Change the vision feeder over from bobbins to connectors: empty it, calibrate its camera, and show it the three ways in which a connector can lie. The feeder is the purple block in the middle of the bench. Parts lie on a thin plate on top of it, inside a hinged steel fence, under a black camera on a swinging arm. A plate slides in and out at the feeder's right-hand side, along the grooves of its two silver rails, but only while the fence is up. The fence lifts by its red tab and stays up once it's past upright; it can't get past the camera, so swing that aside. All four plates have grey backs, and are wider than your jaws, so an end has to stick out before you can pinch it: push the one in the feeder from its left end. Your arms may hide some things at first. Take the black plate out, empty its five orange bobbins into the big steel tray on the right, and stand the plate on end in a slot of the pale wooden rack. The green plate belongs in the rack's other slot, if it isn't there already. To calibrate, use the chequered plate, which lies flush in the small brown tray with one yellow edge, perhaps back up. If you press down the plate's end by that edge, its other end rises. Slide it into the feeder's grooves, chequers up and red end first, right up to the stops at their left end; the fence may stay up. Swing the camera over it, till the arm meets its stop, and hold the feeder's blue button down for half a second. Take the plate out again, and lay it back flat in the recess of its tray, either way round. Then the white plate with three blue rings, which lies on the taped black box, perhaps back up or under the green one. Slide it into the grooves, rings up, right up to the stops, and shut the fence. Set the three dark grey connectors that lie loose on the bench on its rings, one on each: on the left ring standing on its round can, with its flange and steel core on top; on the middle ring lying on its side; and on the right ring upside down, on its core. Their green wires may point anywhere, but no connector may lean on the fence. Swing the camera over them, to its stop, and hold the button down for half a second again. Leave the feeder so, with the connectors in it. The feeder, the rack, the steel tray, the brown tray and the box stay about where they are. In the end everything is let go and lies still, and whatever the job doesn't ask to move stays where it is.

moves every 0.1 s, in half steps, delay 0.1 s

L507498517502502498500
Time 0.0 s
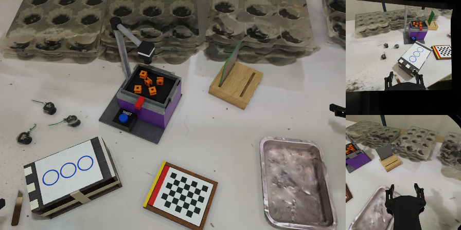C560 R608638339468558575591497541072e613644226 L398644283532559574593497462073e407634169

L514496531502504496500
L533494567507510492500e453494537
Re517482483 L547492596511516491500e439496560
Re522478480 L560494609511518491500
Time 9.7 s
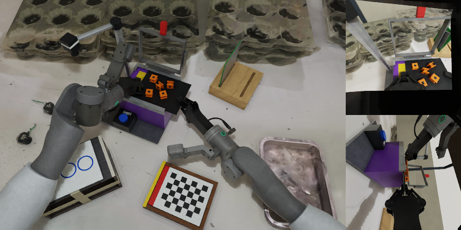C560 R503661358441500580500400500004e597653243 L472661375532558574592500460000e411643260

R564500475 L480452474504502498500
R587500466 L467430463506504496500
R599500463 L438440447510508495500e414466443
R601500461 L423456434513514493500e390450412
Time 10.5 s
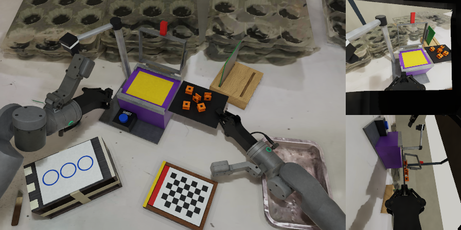C560 R534660345440499580501400500004e618638227 L452650355544551573586500448000e388632240

R586504446498504496497 L487486491
R595504433498506494497 L496486500
R598508427495508492497 L502486504
R596508427494506494497 L502486504
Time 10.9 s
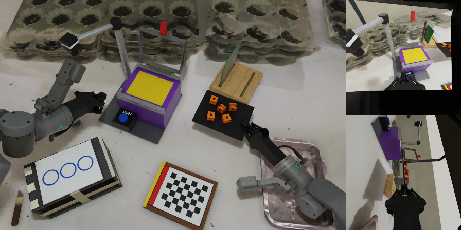C560 R552660333444501583499400501004e627620220 L451650354545551573585499448000e385629236

R594508425496504494497e534354505 L502486504
R596512425495506492497 L502486504
R592514425493504491497 L502486504
R590514422493502489497 L502486504
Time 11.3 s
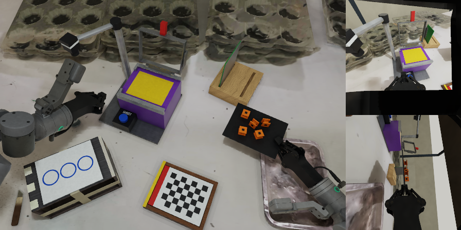C560 R570658321448502586498400501004e632595222 L451650354545551573585499448000e385629236

R594514423493504491497 L502490504
R596512425495506492497 L502492502
R596510427495506492497 L500494502
R595508431494506494497e495474482 L500496502
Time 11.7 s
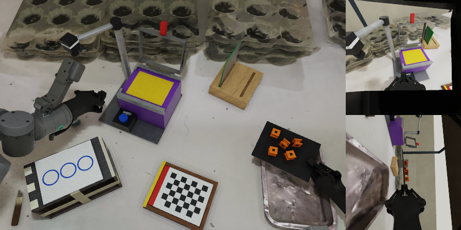C560 R590659304452506588494400504004e629577231 L451649354545550574585500448000e385629236

R576506445496504494497e503488456
R559498464
R550494472500504498497
R550496470
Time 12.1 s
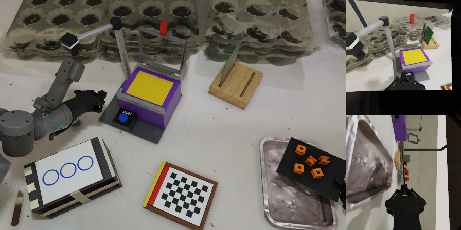C560 R603660294455510589492401507004e629575225 L451649354545550574585500448000e385629236

R562508475497492490497
R575522484495482480497
R561536513492472473497
R535544537488464471497
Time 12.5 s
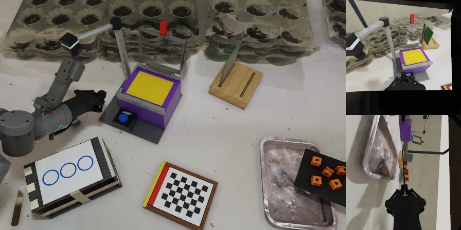C560 R615666290445520581480403510004e630576221 L451648354545550574585500448000e385629236

R519522547492466471497
R513504545494472469497
R503486536496478470497
R502470532498480468497e491468481
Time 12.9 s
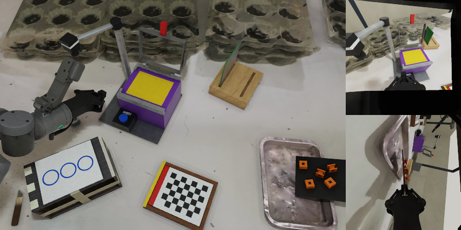C560 R616669298435537567458410510004e630577220 L451648354545550574585500448000e385629236

R496466528496480468497e490464479
R496460532498482470497
R496468524498486476497
R499478518499488482497
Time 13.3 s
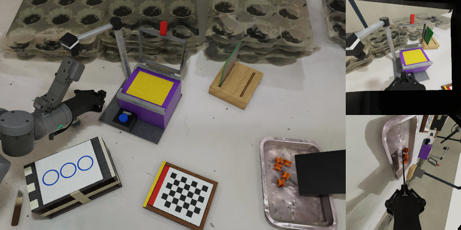C560 R615664302437553557440420507004e628571218 L451648354545550574585500448000e385629236

R495474508499494484497
R494462506499498486497
R480438523501500482497
R467422542502500478497e477458460
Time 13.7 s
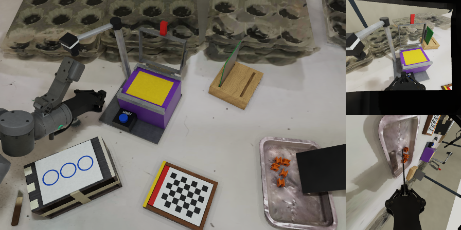C560 R614659304441559555433426506004e626566216 L451648354545550574585500448000e385629236

R448436576507498488497e504512476
R440460608512496501497
R433478617510498507497
R435478618510502505497
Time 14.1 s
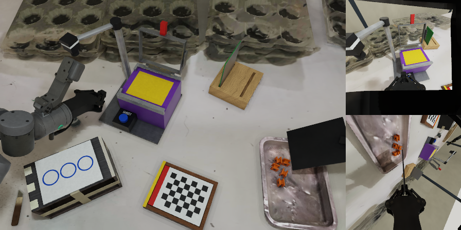C560 R602649323444560557428430503004e628572216 L451648354545550574585500448000e385629236

R439476598506502502497
R442474582
R446472574502504502497
R444468574504506502497
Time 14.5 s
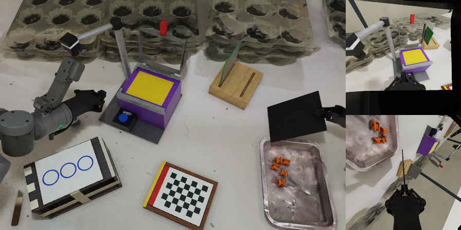C560 R591647340446561558428431505004e631595224 L451648354545550574585500448000e385629236

R441460570502506500497
R439456570500506498497
R437456568497510490497
R433458567493514483497
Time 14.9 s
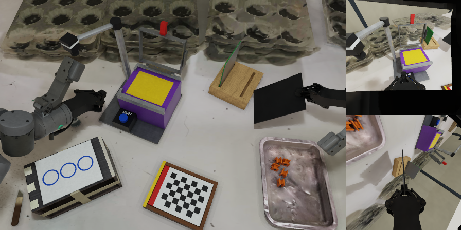C560 R580643353452565559426434513004e626615239 L451648354545550574585500448000e385629236

R429456565494516475497
R431460563492518469497
R440468558491520465497
R448474554493520463497
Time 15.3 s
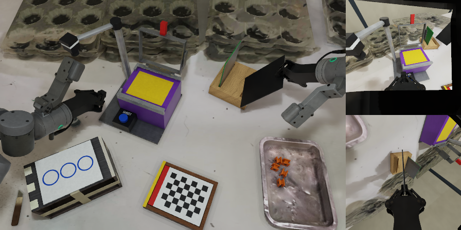C560 R568638364477578558416453529004e616616259 L451648354545550574585500448000e385629236

R465484542496516468497e453452573
R478494530498514474497e477432546
R498498526498514474497
R496498524496512474497
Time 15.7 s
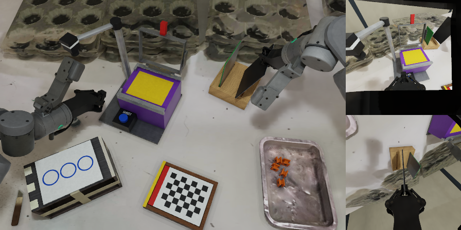C560 R563637371499582557412472539004e607607272 L451648354545550574585500448000e385629236

R498502526498514474497e469422536
R502502528500514472497
R504504528500514470497
R504508528500514470497
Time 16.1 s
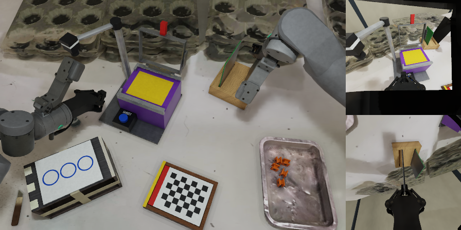C560 R561639376519581555413489547004e599595279 L451648354545550574585500448000e385629236

R506506525500512476497
R507504519499508480497
R507500511501506490497
R506498504
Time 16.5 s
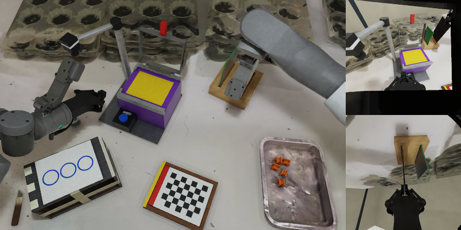C560 R561640379532578554414500552004e592589283 L451648354545550574585500448000e385629236

R506498500
R506498500
R504498500
R504498500
R504500500
R506500500
R506500500
R504500500
R504500500
R504500500
hold
R506500498498500500497
R506502496496500500497
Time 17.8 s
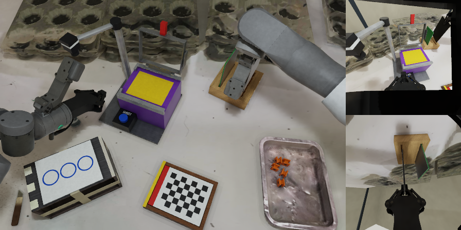C560 R562640380533578554415500553004e591588284 L451648354545550574585500448000e385629236

R504502498
R504500500e498484500
Re498486500
R502494502
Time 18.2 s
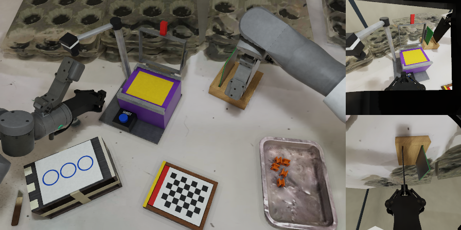C560 R563640379533579552415501553004e591587284 L451648354545550574585500448000e385629236

hold
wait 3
R498508500
R498520500498500502497
R496528498
